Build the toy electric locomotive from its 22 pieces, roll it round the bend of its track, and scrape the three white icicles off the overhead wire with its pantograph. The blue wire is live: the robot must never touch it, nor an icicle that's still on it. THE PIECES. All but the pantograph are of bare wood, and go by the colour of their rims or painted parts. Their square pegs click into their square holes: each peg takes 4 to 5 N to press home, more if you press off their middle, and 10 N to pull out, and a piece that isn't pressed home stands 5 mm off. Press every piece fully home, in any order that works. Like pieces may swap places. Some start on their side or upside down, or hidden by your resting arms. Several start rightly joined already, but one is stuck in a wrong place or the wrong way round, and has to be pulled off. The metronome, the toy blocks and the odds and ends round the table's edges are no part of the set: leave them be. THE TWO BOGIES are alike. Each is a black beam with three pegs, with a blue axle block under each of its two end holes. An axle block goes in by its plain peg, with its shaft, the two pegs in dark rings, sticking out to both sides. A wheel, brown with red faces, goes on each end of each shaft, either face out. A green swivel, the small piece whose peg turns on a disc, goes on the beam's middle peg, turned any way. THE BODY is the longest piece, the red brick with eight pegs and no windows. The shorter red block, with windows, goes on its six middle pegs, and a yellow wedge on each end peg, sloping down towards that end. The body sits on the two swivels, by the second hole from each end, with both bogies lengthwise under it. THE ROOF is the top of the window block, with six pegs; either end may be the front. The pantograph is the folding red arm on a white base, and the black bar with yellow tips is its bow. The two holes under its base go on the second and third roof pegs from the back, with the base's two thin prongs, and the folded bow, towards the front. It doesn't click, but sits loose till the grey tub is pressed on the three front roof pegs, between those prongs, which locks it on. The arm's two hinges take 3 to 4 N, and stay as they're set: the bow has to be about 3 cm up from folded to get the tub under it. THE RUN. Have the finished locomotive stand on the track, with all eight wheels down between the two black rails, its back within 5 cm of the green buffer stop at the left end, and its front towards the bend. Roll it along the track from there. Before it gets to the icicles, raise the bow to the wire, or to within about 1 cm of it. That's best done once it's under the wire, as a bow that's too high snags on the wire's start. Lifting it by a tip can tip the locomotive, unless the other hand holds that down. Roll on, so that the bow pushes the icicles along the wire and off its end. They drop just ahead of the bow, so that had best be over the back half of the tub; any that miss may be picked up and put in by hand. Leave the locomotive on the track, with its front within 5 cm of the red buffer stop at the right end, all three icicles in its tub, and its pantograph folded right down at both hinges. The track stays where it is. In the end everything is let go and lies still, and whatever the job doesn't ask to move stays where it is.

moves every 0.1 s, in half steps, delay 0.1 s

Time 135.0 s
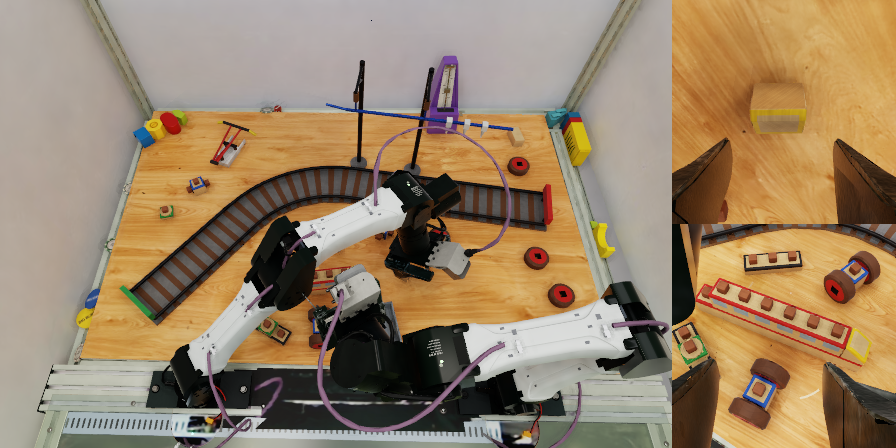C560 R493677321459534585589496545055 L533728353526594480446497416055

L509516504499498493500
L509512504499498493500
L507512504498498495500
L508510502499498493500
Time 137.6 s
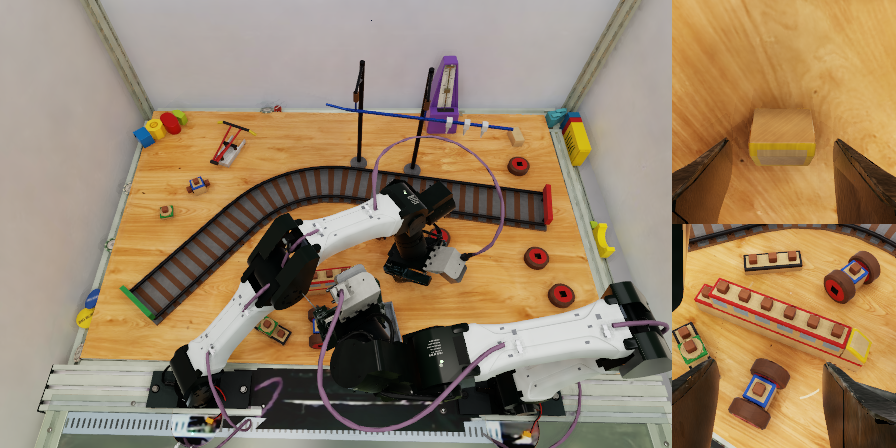C560 R493677321459534585589496545055 L533735353530593480447499415055

L500502500500500500463
L500502500500500500472
L500502500500500500488
L500502500500500500488
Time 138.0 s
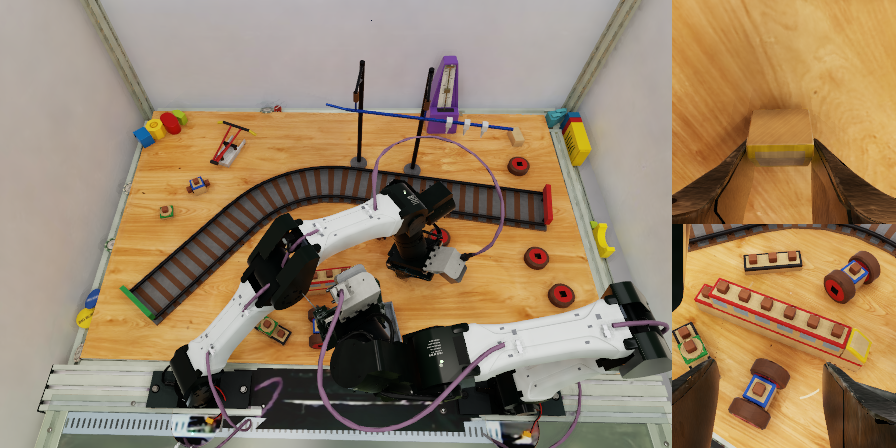C560 R493677321459534585589496545055 L533735353530593480447499415031

L500502500500500500488
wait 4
L500486500
L500470500
L494446504
L488424505500496500490
L461406516501492498490
L433398523499488497490
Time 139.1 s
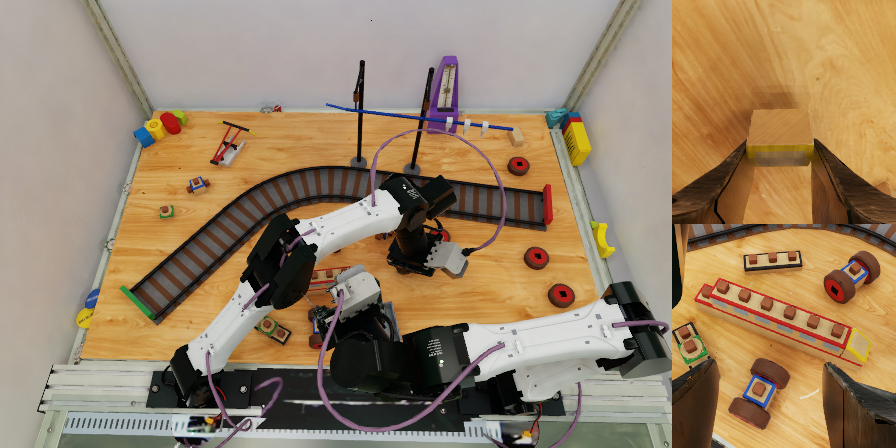C560 R493677321459534585589496545055 L533730354531593480447499415031

L403394526499482497490
L385400526499480497490
L387428516498482499490
L402450505498486499490
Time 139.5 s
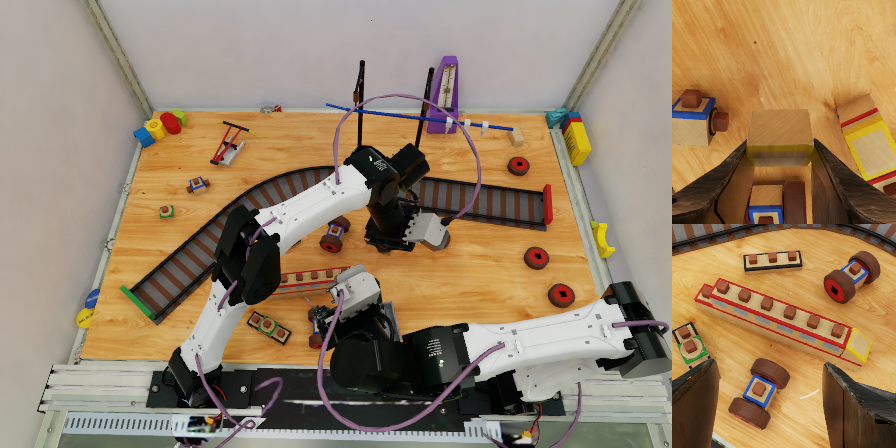C560 R493677321459534585589496545055 L520713359537592485457503410031

L413466500497488501490
L418476495498490499490
L418474495499488497490
L416474494502488496490
